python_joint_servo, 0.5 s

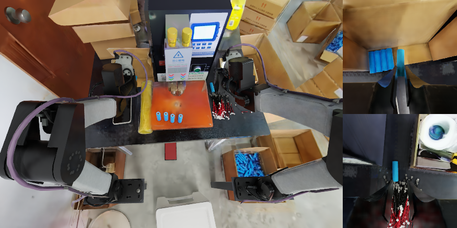R joints 20 97 51 6 11 9, 413 -152 67, 78 7 -63, 10 -100 1, 27. L joints -5 99 42 27 4 -1, 436 225 56, 85 -13 -50, -12 -99 5, 13. Camera 28 70 642, 40 -1 -92, -2 -100 1
right.servo_j([0.342, 1.695, 0.889, 0.113, 0.195, 0.153])
right.gripper.move(0.027)
left.servo_j([-0.080, 1.729, 0.733, 0.471, 0.062, -0.018])
left.gripper.move(0.013)

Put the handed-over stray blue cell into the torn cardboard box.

right.servo_j([0.362, 1.780, 0.903, 0.194, 0.197, 0.152])
right.gripper.move(0.028)
left.servo_j([-0.086, 1.804, 0.773, 0.470, 0.066, -0.018])
left.gripper.move(0.000)
